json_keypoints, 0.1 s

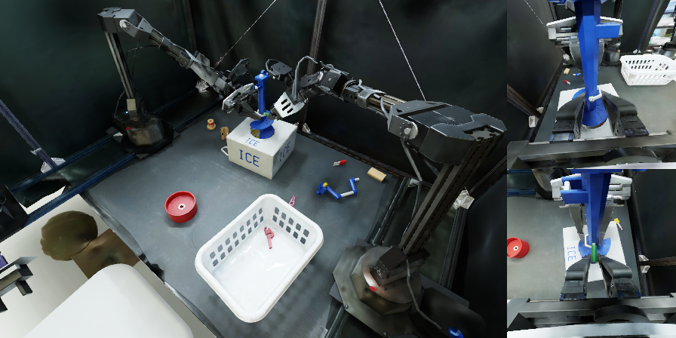R 212 8 198, 0 69 -72, 100 -2 -2, 11. L 209 49 186, -3 -97 -22, -100 3 -1, 27. Camera -345 -354 654, 54 42 -73, 62 -79 0
{"right": {"points": [212.0, -75.1, 285.2, 196.1, 7.9, 198.6, 227.4, 7.3, 198.0]}, "left": {"points": [212.9, 166.4, 212.3, 185.7, 50.2, 185.4, 232.2, 48.6, 185.7]}}

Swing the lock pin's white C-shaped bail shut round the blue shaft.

{"right": {"points": [211.8, -75.0, 285.3, 201.5, 7.9, 198.6, 221.5, 7.5, 198.2]}, "left": {"points": [211.7, 169.0, 213.8, 186.8, 52.6, 187.5, 229.7, 51.3, 187.5]}}
